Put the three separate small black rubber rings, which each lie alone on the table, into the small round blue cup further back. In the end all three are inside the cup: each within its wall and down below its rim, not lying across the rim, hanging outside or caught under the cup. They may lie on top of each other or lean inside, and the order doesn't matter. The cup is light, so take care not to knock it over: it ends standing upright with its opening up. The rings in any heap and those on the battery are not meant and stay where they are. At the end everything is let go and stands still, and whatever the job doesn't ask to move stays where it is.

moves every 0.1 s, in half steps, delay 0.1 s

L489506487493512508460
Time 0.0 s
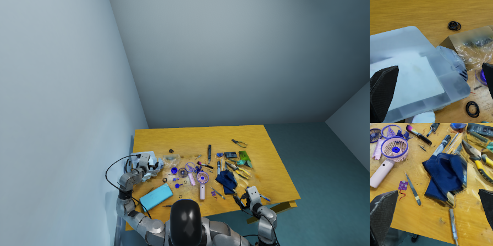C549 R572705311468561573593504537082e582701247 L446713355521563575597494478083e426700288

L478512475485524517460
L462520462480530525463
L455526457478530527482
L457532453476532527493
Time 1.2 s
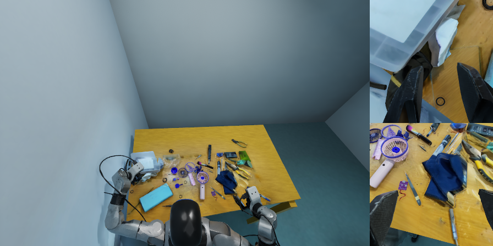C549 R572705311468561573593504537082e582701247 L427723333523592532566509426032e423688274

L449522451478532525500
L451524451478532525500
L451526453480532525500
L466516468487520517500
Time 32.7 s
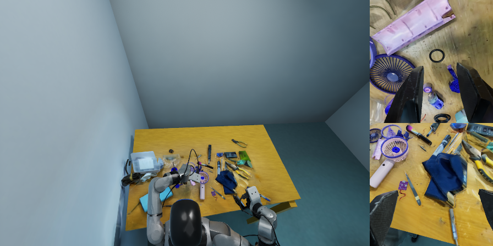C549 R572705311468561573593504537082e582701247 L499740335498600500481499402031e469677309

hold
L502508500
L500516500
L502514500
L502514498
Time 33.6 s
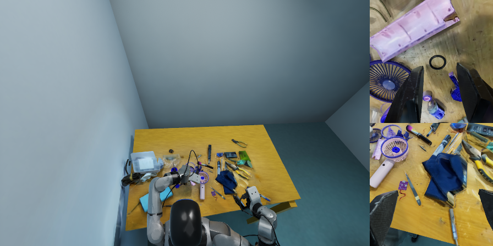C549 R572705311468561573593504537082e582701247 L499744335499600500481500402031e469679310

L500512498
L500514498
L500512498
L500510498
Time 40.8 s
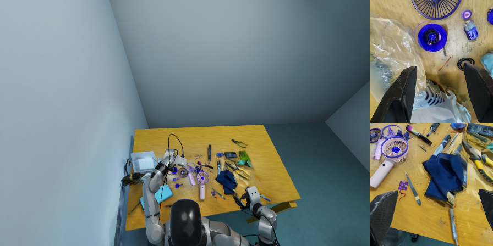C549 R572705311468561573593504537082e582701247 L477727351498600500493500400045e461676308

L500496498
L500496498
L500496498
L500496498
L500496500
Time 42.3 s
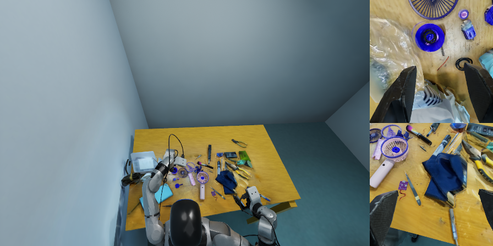C549 R572705311468561573593504537082e582701247 L477727351498600500493500400045e461676308

hold
hold
hold
hold
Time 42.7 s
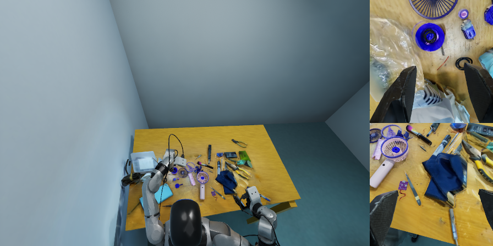C549 R572705311468561573593504537082e582701247 L477727351498600500493500400045e461676308

hold
hold
hold
hold
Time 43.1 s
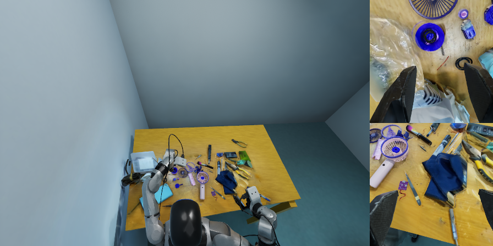C549 R572705311468561573593504537082e582701247 L477727351498600500493500400045e461676308

hold
hold
hold
hold
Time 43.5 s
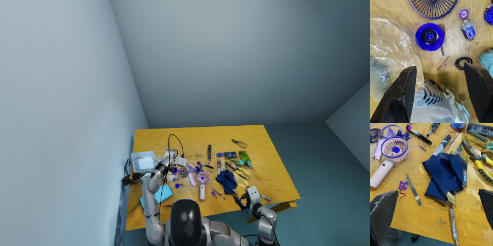C549 R572705311468561573593504537082e582701247 L477727351498600500493500400045e461676308

done
